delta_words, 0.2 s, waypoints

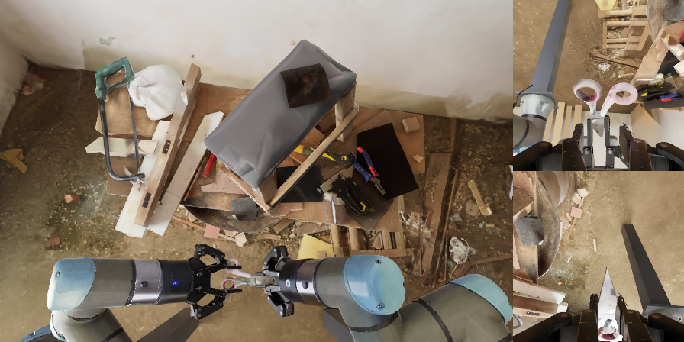R 10 708 -50, -50 86 -5, 9 0 -100, 21. L -48 676 -46, 79 62 -1, 1 1 100, 41. Camera 977, 0 96 27, 100 0 0

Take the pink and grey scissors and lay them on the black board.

R right 19 down 10 away 25 cw 4 close 20 L right 0 tipaway 0 open 1
